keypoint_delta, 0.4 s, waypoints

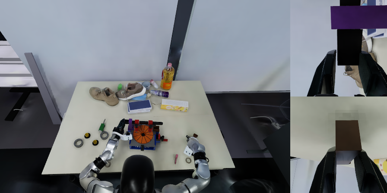R 358 948 439, 35 80 49, -83 2 56, 20. L -108 827 502, 32 0 95, -1 100 0, 26. Camera 987, 2 75 66, 100 -3 0

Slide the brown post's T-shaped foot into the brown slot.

R505500499487500508520499487 L502500499497475500496526501
